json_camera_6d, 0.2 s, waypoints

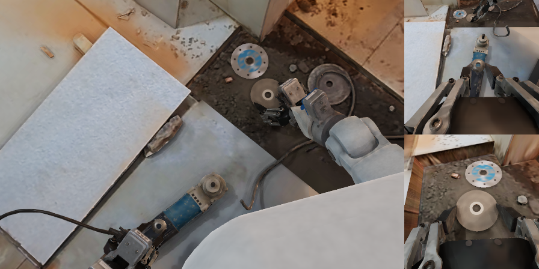R 155 -94 1270, -45 -37 81, 77 -62 15, 76. L -85 177 1020, 43 -38 82, 79 59 -14, 27. Camera 1190, 0 -23 -97
{"right": {"position": [0.155, -0.094, 1.270], "rotation": [-0.451, -0.694, -0.561, 0.771, -0.619, 0.146], "gripper": 0.076}, "left": {"position": [-0.085, 0.177, 1.020], "rotation": [0.432, -0.708, -0.559, 0.793, 0.593, -0.138], "gripper": 0.027}}

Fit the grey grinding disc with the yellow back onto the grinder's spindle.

{"right": {"position": [0.155, -0.098, 1.258], "rotation": [-0.451, -0.689, -0.568, 0.767, -0.624, 0.148], "gripper": 0.034}, "left": {"position": [-0.085, 0.177, 1.020], "rotation": [0.435, -0.706, -0.559, 0.792, 0.595, -0.136], "gripper": 0.000}}
